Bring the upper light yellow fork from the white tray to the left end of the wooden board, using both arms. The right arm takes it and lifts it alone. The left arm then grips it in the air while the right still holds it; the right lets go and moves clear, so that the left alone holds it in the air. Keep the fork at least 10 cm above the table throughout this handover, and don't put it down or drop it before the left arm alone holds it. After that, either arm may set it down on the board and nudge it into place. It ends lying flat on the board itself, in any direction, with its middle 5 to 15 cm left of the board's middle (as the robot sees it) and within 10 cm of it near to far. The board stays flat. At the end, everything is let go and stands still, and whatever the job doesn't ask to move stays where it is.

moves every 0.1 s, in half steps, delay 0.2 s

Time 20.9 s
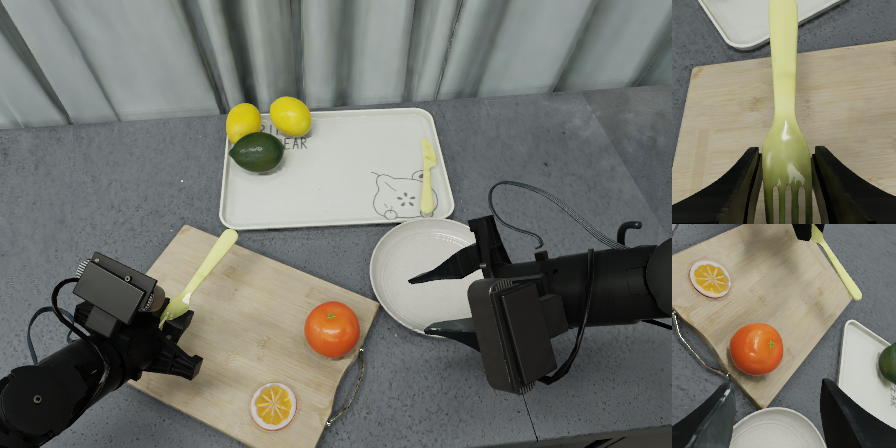C554 R520609307425562523475441577039 L453638317522566572592512462024

L465576491485472485490
L475568490487480491490
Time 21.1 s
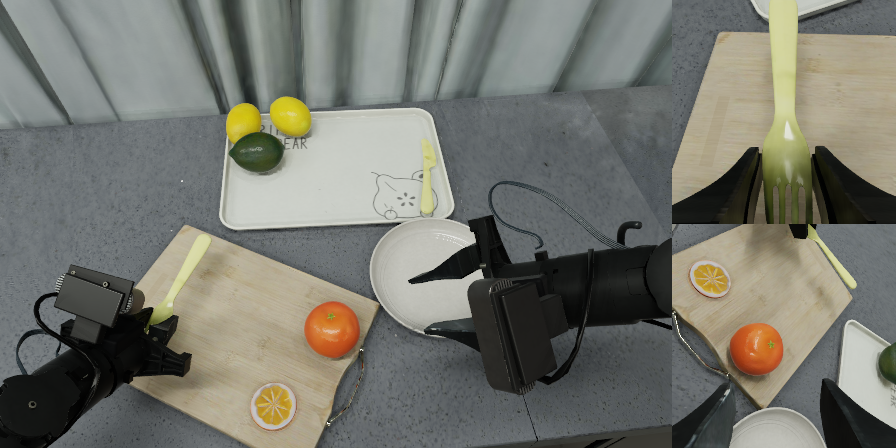C554 R520609307425562523475441577039 L448643317517567573596504474024

L487558491488490497490
L493552489490494497490
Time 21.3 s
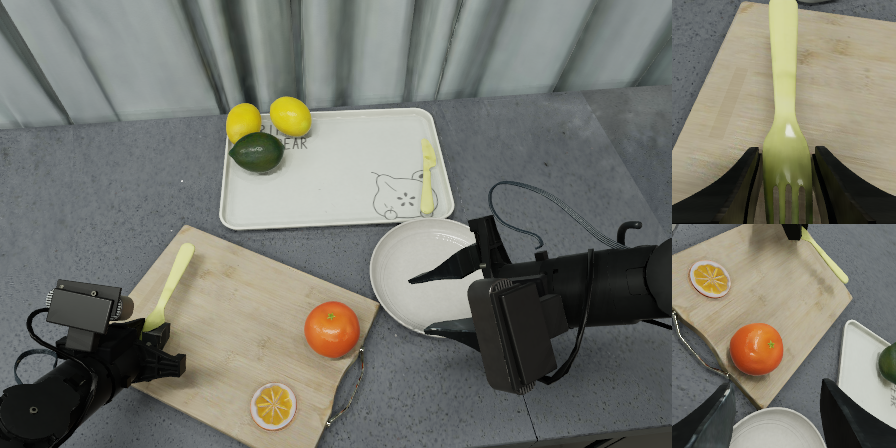C554 R520609307425562523475441577039 L445648317513568572598501481024

L501544490492498499490
L507540493492502497490
